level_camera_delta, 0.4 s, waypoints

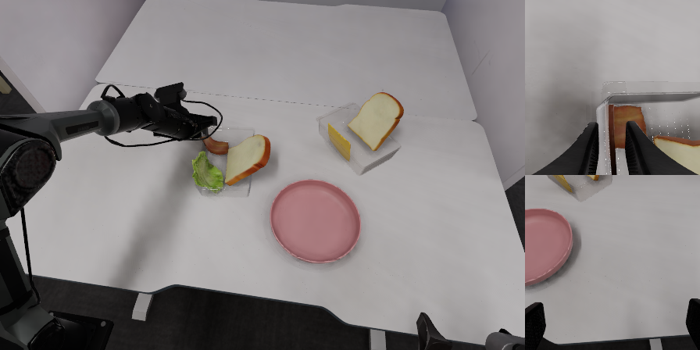R 274 467 49, 13 61 79, 98 5 -19, 100. L -159 597 521, 34 81 48, 94 -34 -9, 18. Camera 674, 0 84 55, 100 0 0

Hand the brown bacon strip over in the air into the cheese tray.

L501497504501499499482
